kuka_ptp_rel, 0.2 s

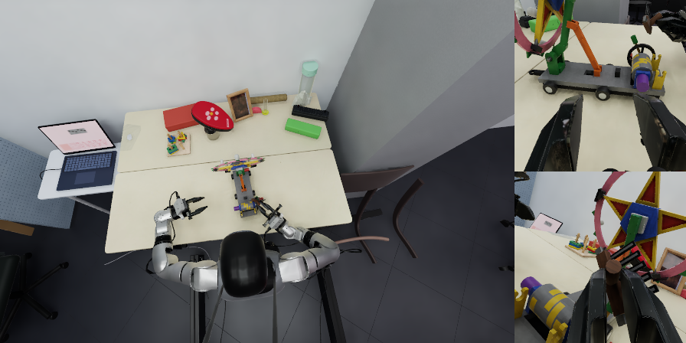R joints -18 -58 62 -7 9 -44 -29, 246 -56 123, 67 69 26, 60 -71 36, 11. L joints -25 64 -20 27 -58 -15 -81, 276 184 121, 33 -93 -15, -94 -33 1, 38. Camera 45 -41 994, 38 -2 -93, -9 -100 -2

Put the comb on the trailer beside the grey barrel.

R: PTP_REL {A1 -0.26, A2 -2.13, A3 -1.38, A4 -3.84, A5 -2.82, A6 5.16, A7 4.14}
R: GRIP(0.0)
L: GRIP(38.1)
